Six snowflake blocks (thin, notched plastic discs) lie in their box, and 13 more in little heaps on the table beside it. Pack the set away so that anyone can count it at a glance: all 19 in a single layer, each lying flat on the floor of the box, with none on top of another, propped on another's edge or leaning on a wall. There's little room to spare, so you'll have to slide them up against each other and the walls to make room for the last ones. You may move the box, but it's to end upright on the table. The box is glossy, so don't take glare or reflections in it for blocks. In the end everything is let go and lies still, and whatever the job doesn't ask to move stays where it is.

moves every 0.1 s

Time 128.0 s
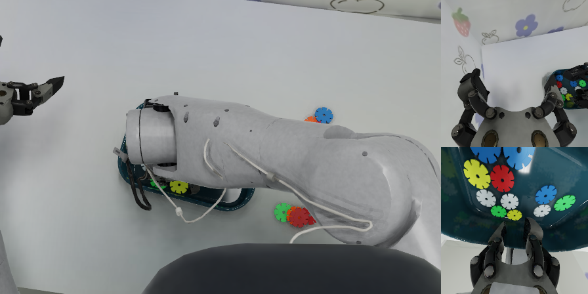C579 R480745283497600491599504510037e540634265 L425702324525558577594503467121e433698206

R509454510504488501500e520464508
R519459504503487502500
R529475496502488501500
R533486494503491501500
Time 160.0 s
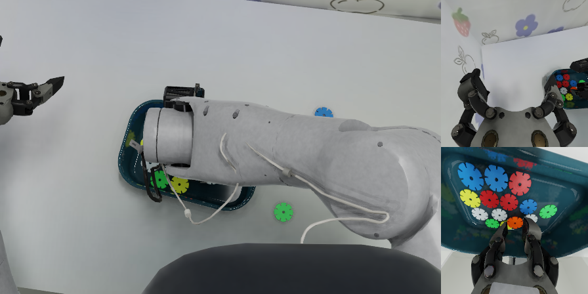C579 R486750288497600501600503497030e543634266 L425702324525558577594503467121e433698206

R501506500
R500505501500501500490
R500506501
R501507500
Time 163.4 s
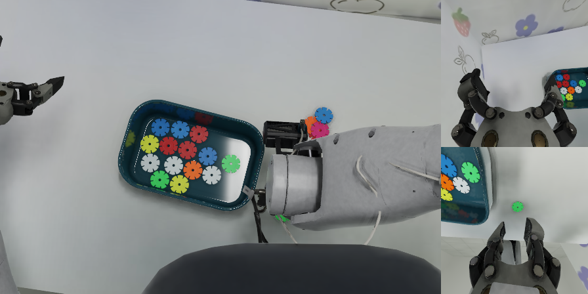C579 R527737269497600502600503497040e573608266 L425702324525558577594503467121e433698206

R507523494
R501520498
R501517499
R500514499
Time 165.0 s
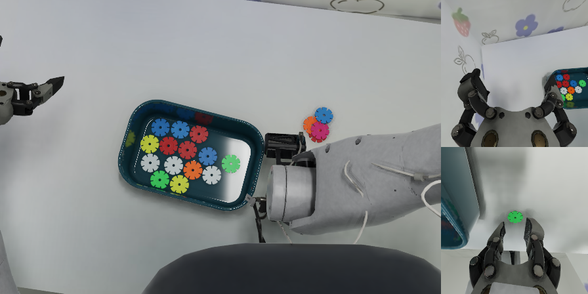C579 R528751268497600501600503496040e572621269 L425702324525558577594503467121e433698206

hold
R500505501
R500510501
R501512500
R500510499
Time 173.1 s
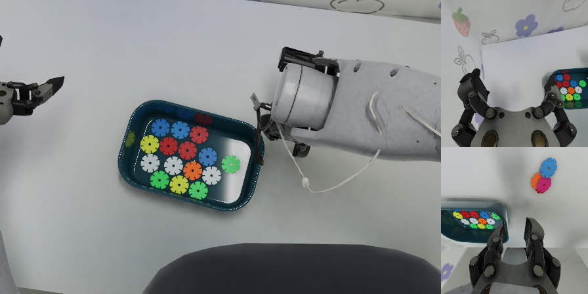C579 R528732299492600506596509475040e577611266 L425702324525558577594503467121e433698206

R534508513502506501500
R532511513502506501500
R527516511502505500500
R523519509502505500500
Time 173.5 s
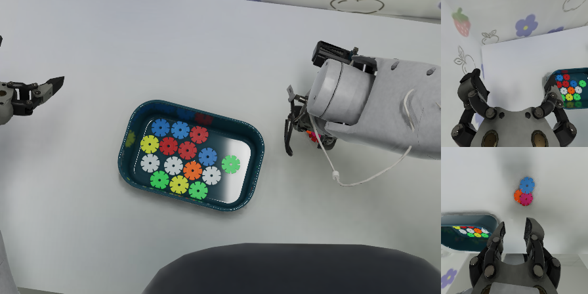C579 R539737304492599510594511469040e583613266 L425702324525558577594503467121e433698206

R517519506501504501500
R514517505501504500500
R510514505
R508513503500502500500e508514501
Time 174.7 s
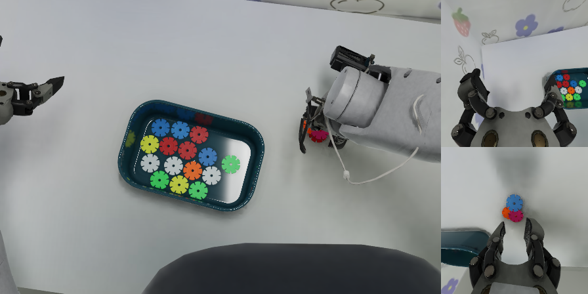C579 R546748307492599513592512463040e587623266 L425702324525558577594503467121e433698206

R502506500
R501504500
R501502500
hold
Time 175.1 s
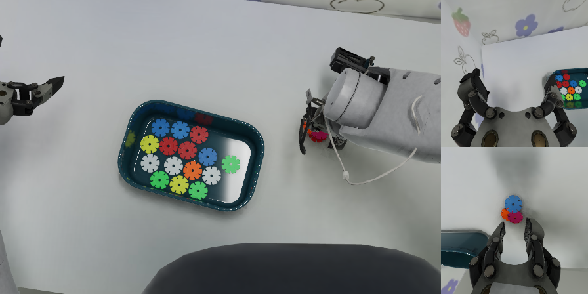C579 R547749307492599513592512463040e587624267 L425702324525558577594503467121e433698206

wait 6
R500504500
R499509501
R499511500
R499510500
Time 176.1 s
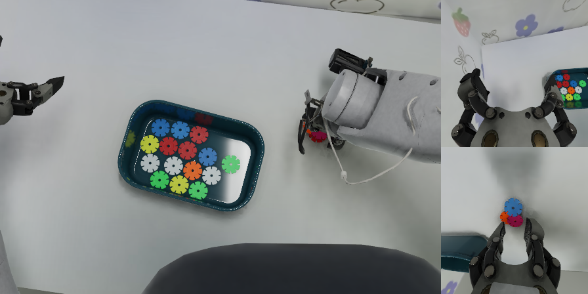C579 R547752307492599513592512463040e586626267 L425702324525558577594503467121e433698206

R500506500
R500503500
R500501500500500500481
R500501500500500501481
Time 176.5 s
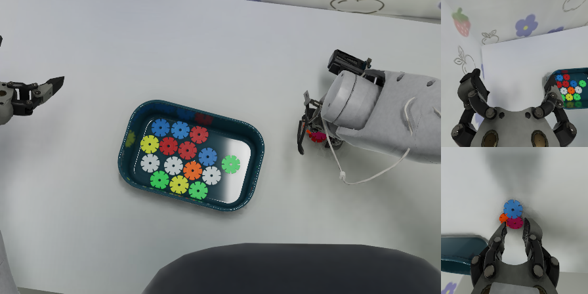C579 R546753307492599513592513463031e586627267 L425702324525558577594503467121e433698206

R500501500500500500488
R501500500500500500493
R501495499500500500493
R501490498500500500493
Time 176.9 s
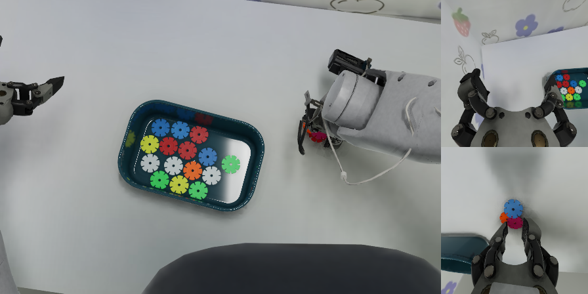C579 R547753307491599513592513464029e586626267 L425702324525558577594503467121e433698206

R502480497
R502472497
R501480500
R499492501e508498497
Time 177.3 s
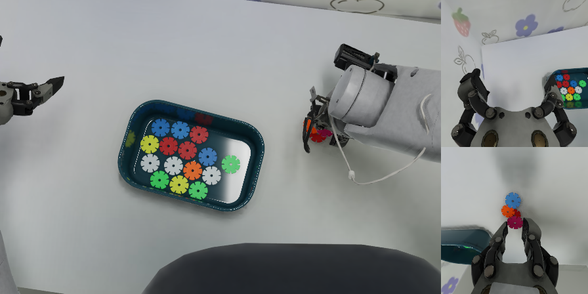C579 R548745307492599513592512464029e589620266 L425702324525558577594503467121e433698206

R498498499e506503499
R498500498
R498500498
R498500498
R498499499
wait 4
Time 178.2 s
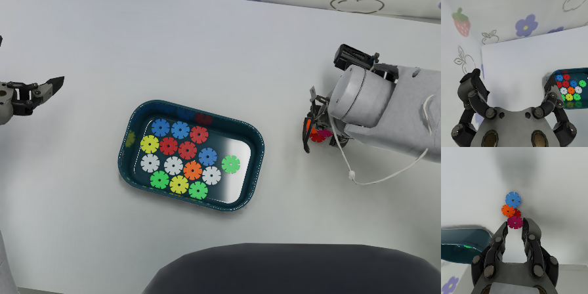C579 R547745306492599513592513463029e590621265 L425702324525558577594503467121e433698206

hold
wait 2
R497495500500501500490
R493490499
R482479499500503500490
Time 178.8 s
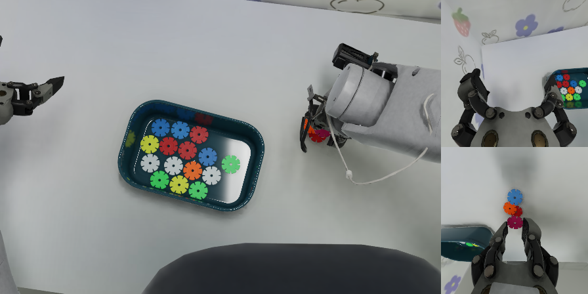C579 R546742306492599512591512461029e589619265 L425702324525558577594503467121e433698206

R473471498501504499490
R466473498502503500490
R466480497501502500490
R466488495500502500490
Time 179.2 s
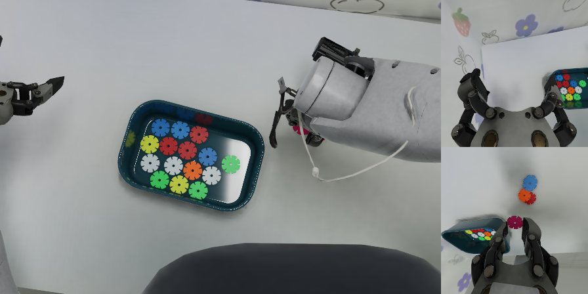C579 R534733305494599514589512456029e585616266 L425702324525558577594503467121e433698206

R464492496501503500490
R463496496501503500490
R463499495501502500490
R464501494501502499490e467500504
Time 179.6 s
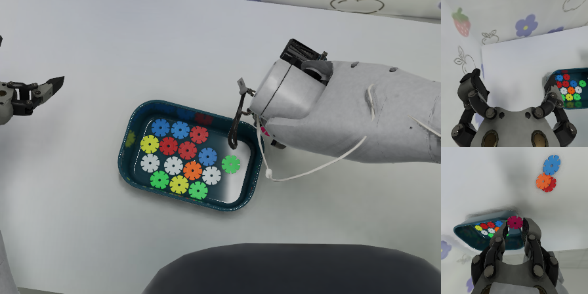C579 R519731304495599515587512452029e576617268 L425702324525558577594503467121e433698206

R464501494501503499490e464500502
R465501496501502499490
R464502496501502500490
R465509496501503500490
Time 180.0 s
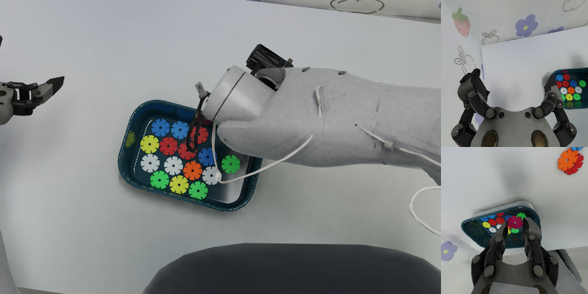C579 R506732302496599516584512448029e564619269 L425702324525558577594503467121e433698206

R467515496501504499490
R477522498501504499490e473519499
R486526499501503500490
R498526502
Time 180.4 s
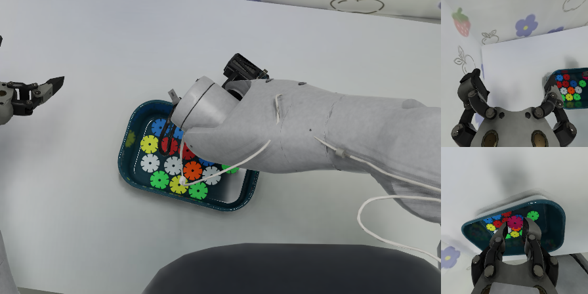C579 R498740302498598518582512444029e555626269 L425702324525558577594503467121e433698206

R501524502500502499490
R502519502
R502517501500502499490
R501513502
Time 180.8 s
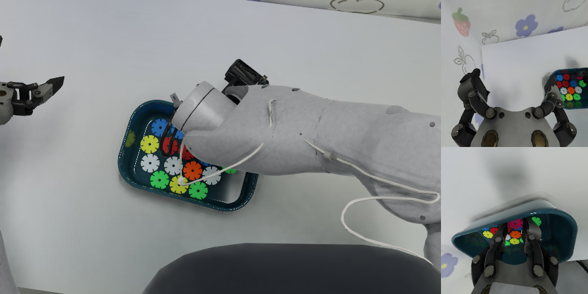C579 R498747303499598517580511442029e553631269 L425702324525558577594503467121e433698206

R501512502e502514500
R501510501e504512501
R500509500500501501490
R500505501
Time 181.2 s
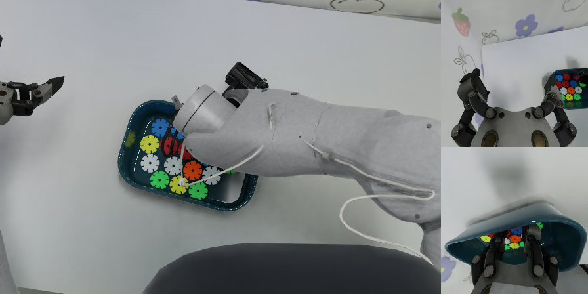C579 R498750303499598518580511441029e554635269 L425702324525558577594503467121e433698206

R501504501
R501506502
R501505501
R501505501
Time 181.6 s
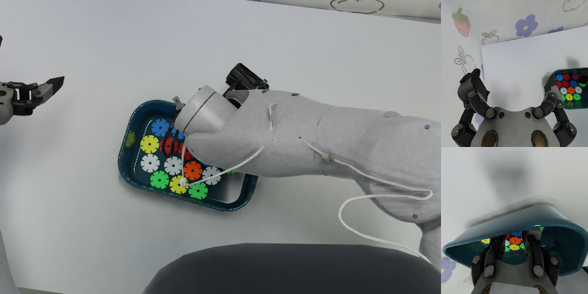C579 R498752303499598518580512441029e554636269 L425702324525558577594503467121e433698206

R500506501
R501505501
R501503500
hold
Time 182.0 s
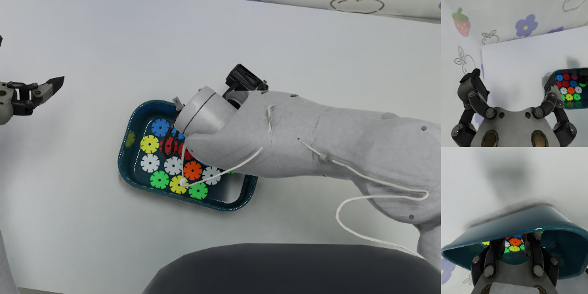C579 R498753303499598518580512441029e553637269 L425702324525558577594503467121e433698206

hold
hold
hold
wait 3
R500500501500501500514
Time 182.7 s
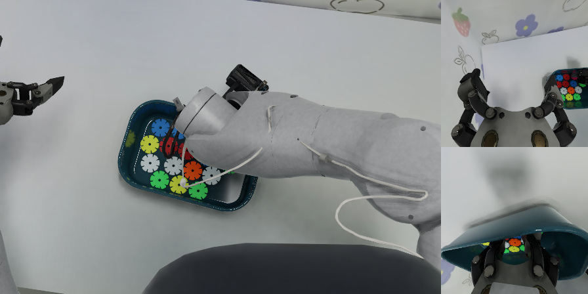C579 R498753303499598518580512441030e553637269 L425702324525558577594503467121e433698206

R500499501500501500505
hold
hold
R499493499
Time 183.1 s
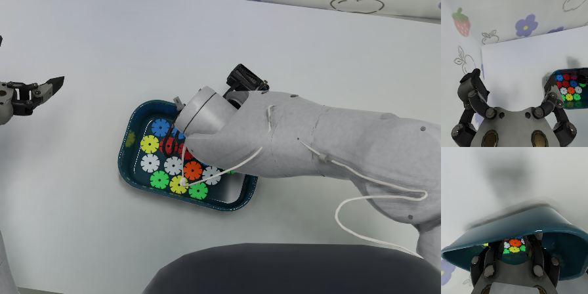C579 R499753304499598518580512440034e553637269 L425702324525558577594503467121e433698206

R499486499500499500500
R498469497498495500507
R497455496496493500507
R506453502495491501500
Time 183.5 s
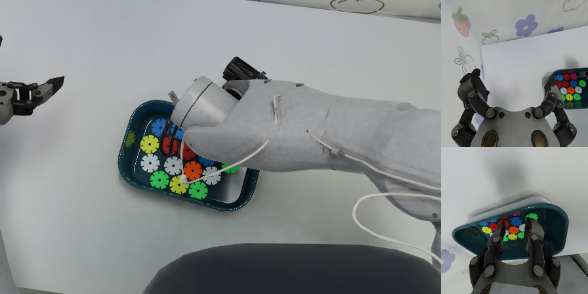C579 R498741302498599513584509446040e556628269 L425702324525558577594503467121e433698206

R517459507495489501500
R529475511495491500500
R532487512496493500500
R536496512496494500500e514484498
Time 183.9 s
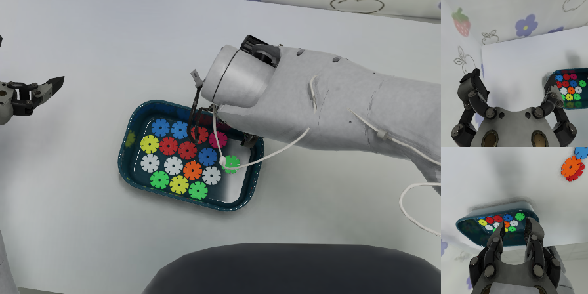C579 R508732304495600505590506458040e565620269 L425702324525558577594503467121e433698206

R537499512496494500500e510483497
R539498515498494499500
R538498515498494500500
R537501514497494501500
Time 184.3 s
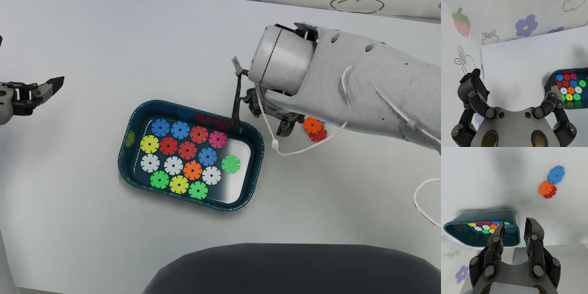C579 R523732308494600500594505468040e569617269 L425702324525558577594503467121e433698206

R537504514496495501500
R536509513496495500500e507504501
R535514512497494500500e506509502
R531518509497494500500
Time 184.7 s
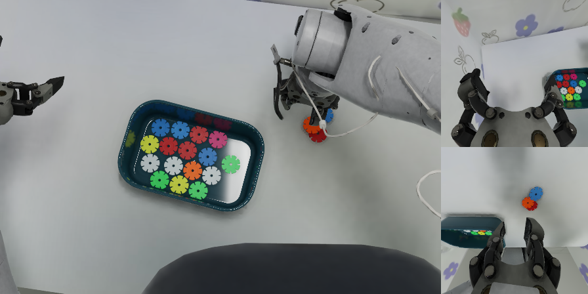C579 R536736312493600495597506477040e572619269 L425702324525558577594503467121e433698206

R528520507496495501500
R523520506497496501500
R520519505498497500500
R514515503498497500500
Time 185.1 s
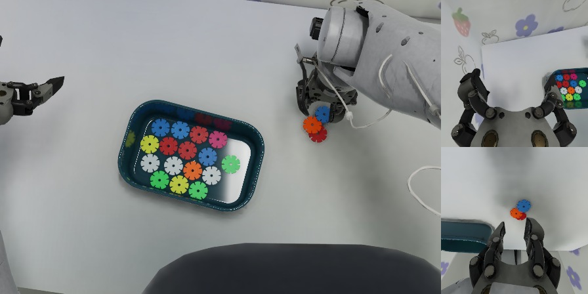C579 R544743314492599491598506483040e573625270 L425702324525558577594503467121e433698206

R512513502498498500500
R509511502499498500500
R507510501
R504506500
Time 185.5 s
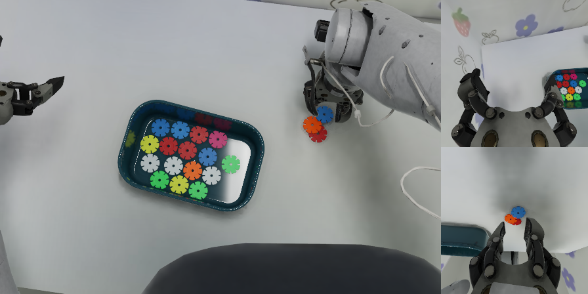C579 R547747315492599489599506485040e573629270 L425702324525558577594503467121e433698206

R503504500499499500500
R504505501
R503504501
R502505500
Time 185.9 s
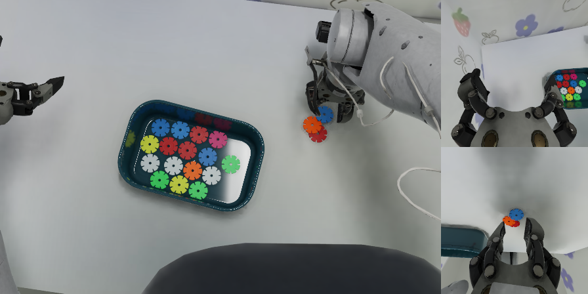C579 R548748315492599489599506486040e573631270 L425702324525558577594503467121e433698206

R502505500499499500500
R503504499e504507500
R502504500e504506500
R499505500
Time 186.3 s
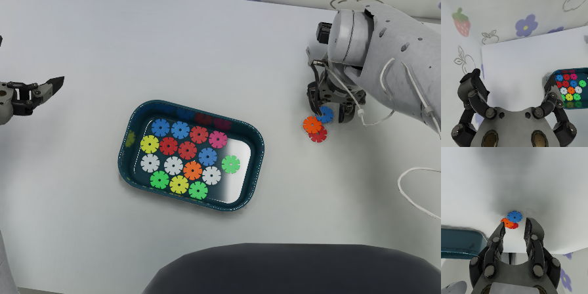C579 R549750315493599488599506487040e574633270 L425702324525558577594503467121e433698206

R500504500
hold
hold
hold
R498505499500500501500
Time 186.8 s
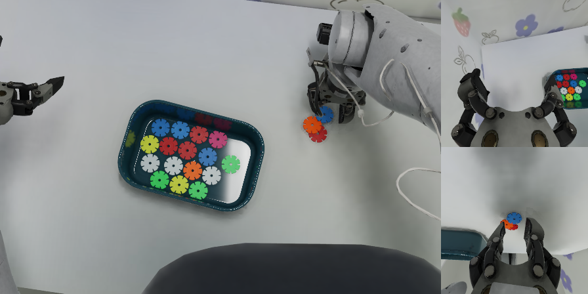C579 R549751315492599488599506487040e574635270 L425702324525558577594503467121e433698206

R498509498501500502500
R499511498
R499510497
R499506499500500501481
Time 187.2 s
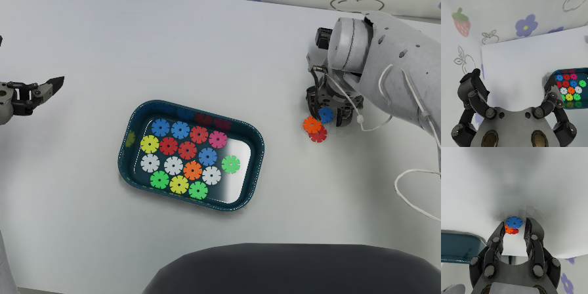C579 R549754315491599489599508487037e574637270 L425702324525558577594503467121e433698206

R499502500500500501481
R499501499500500500488
R499501499500500500492
R499501499500500500492
R499501499500500500492
R500496499
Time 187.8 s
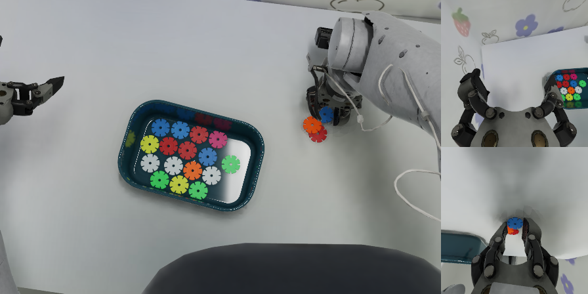C579 R549754315491599489599508487030e574636270 L425702324525558577594503467121e433698206

R500491500
R501479503
R501471504
R501480504
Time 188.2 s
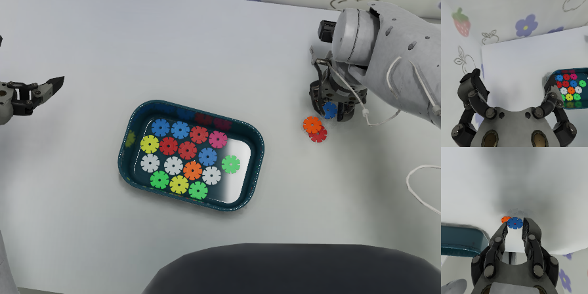C579 R550747316491599489599508487030e576631270 L425702324525558577594503467121e433698206

R500492501e506497499
R500499498e505502499
R498500498
hold
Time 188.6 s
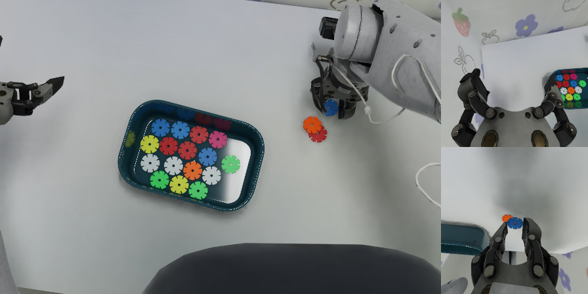C579 R550746316491599489599508487030e577630269 L425702324525558577594503467121e433698206

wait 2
R497496496
R494492494
R484481488500498499490
R477473483500496498490
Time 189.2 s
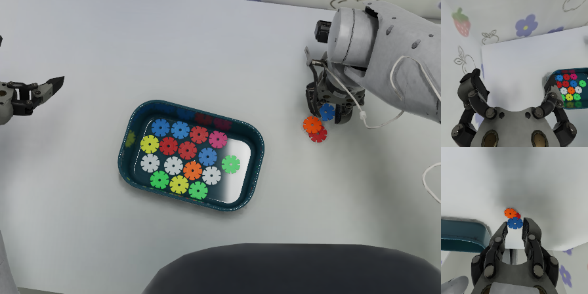C579 R546742312492599488599506488030e577626269 L425702324525558577594503467121e433698206

R471473480500495498490
R473477481500496498490
R473483480500496498490e495487498
R473486480500496498490e495491499
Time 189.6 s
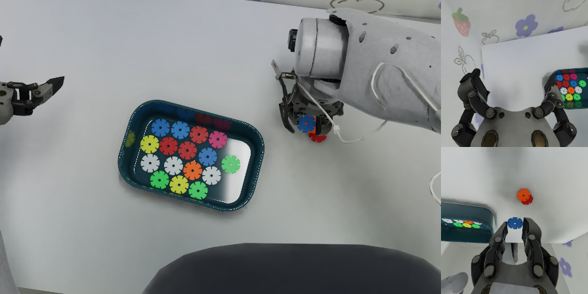C579 R535734305497599488600502493030e574618268 L425702324525558577594503467121e433698206

R471491479499496499490
R471494479499496499490
R471497479500496498490
R471499478500496498490
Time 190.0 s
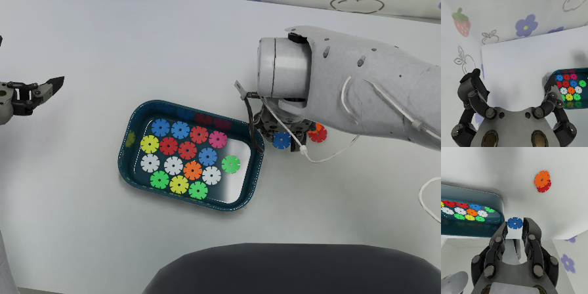C579 R524732297500599487600500497030e569617269 L425702324525558577594503467121e433698206

R471500478499496498490
R471500478499496498490
R470500478500496499490
R470500477499496499490
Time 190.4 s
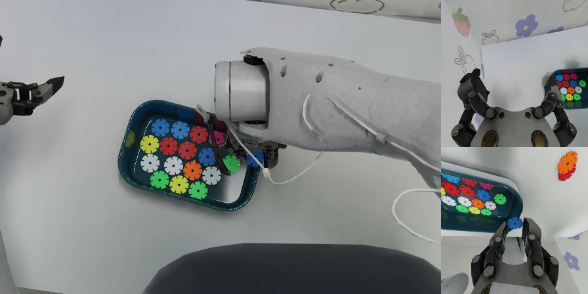C579 R513732289503599486600497502030e561617269 L425702324525558577594503467121e433698206

R471502476499496498490e471499496
R471503478499496498490e469499494
R476509481500495497490
R478514482500496497490
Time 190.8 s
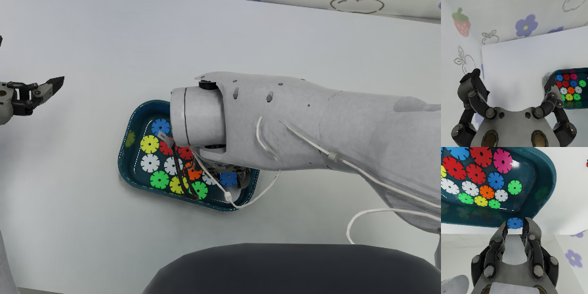C579 R502734281507599485600494507030e551619267 L425702324525558577594503467121e433698206

R484521484499496498490
R489524489499496498490
R497523494500498498490
R499521496500498498490
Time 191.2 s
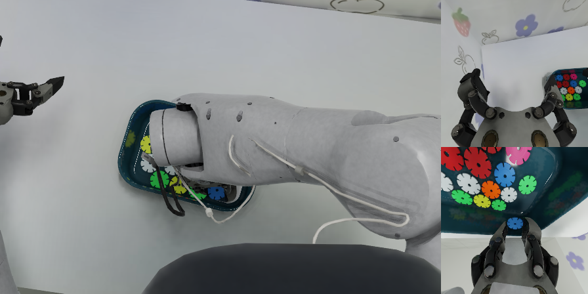C579 R498742277510598484599492512030e545626267 L425702324525558577594503467121e433698206

R501517498
R501515499
R501512500
R501511500500499499490
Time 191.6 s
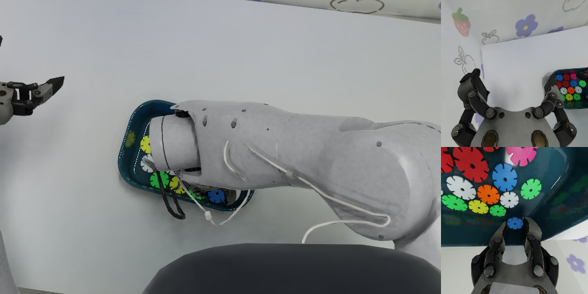C579 R498748276511598484599491513030e543630266 L425702324525558577594503467121e433698206

R501509500
R500508500
R501507500
R501507500
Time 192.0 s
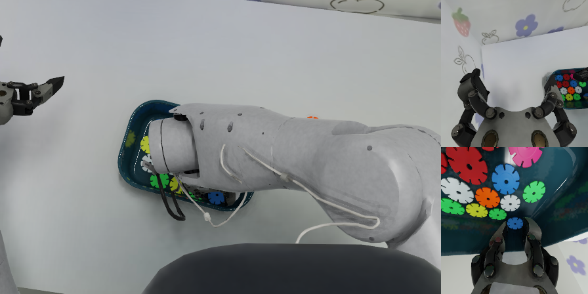C579 R498751276511598484599491513030e542633266 L425702324525558577594503467121e433698206

R501507501
R501507501e503509501
R501504501e504507501
hold
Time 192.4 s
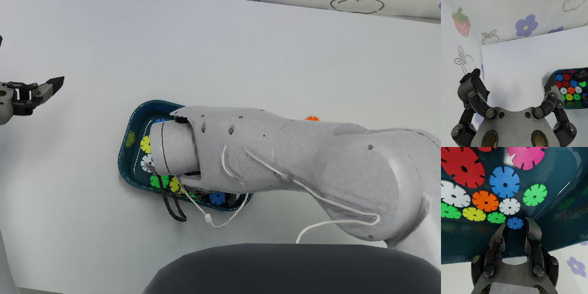C579 R498753276512598484599490514030e542635266 L425702324525558577594503467121e433698206

hold
hold
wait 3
R500500500500500500514
hold
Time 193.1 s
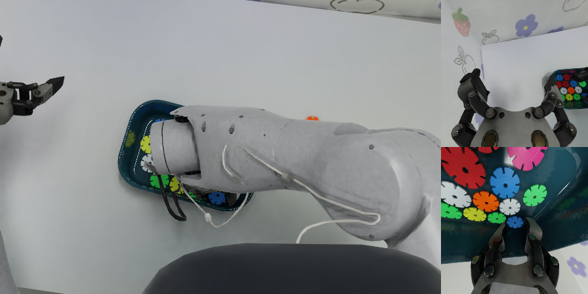C579 R498753276512598484599490514037e542635266 L425702324525558577594503467121e433698206

hold
R500499500500500500492
R500493500500499500491
R500488501500499500494
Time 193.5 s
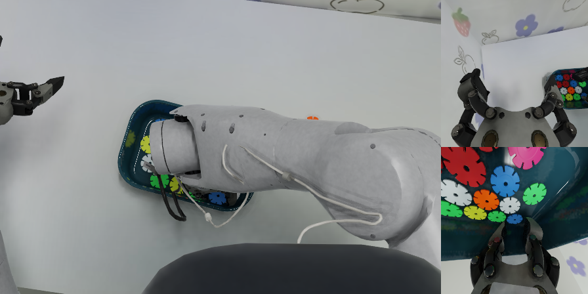C579 R498751276512598484599491514034e543633266 L425702324525558577594503467121e433698206

R500472504500499501506
R500459505500498501506
R507457513501497502500
R515462518501497502500e522468503
